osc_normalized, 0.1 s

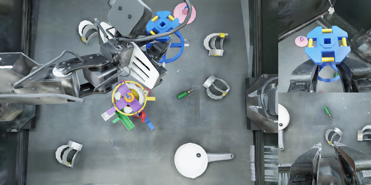R 3 -276 243, 2 44 -90, 100 0 2, 22. L 129 -43 325, 49 -72 -49, -69 -67 27, 20. Camera -4 6 721, 6 0 -100, 0 -100 0

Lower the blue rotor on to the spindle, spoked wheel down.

[0.000, 0.000, 0.000, 0.000, 0.000, 0.000, 0.26, -0.128, 0.073, 0.016, 0.070, -0.048, 0.038, 1.00]
